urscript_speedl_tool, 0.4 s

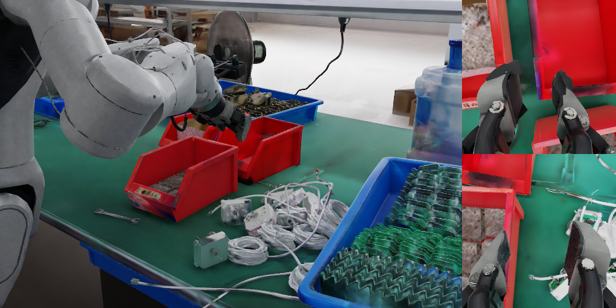R 9 334 1114, 41 64 65, 85 0 -53, 56. L -48 370 1341, 54 69 48, 67 -1 -74, 27. Camera 525, 0 33 94, 100 0 0

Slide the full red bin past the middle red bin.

speedl(in_tool([0.000, 0.000, 0.000, 0.00, 0.00, 0.00]), a=5) # right
rq_move(136) # right
speedl(in_tool([-0.158, 0.022, -0.160, -0.06, 0.03, 0.05]), a=5) # left
rq_move(195) # left
